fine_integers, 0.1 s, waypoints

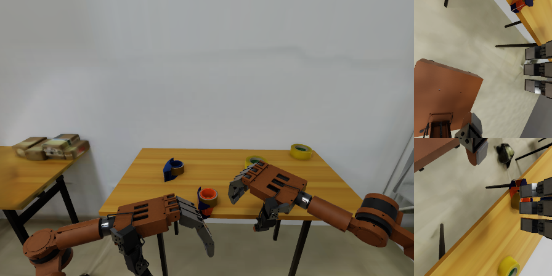R 565 -157 143, -4 -4 -100, -99 11 4, 92, tips -131 -38 143, -196 -143 126, -175 -175 123, -149 -200 110. L 392 102 142, -38 -6 -92, 83 -47 -31, 115, tips -132 40 142, -207 171 112, -182 201 111, -153 225 100. Base. Head 0 24. Camera 74 0 652, 91 1 -42, 1 -100 0
56528,-15655,14306,20583,-22922,77,9247,-13122,-3802,14253,-19642,-14269,12597,-17537,-17482,12270,-14903,-20036,11008,39248,10195,14216,-25106,-15319,5368,11452,-13214,4027,14181,-20731,17073,11236,-18201,20080,11101,-15281,22498,9952,0,0,0,1,4273

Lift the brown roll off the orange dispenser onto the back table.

56528,-15653,14322,20588,-22917,77,9186,-13104,-3793,14263,-19665,-14285,12590,-17552,-17493,12263,-14927,-20055,11001,39239,10203,14229,-25137,-15291,5347,11376,-13185,4016,14192,-20703,17052,11259,-18150,20038,11146,-15256,22477,9975,792,171,0,0,4271
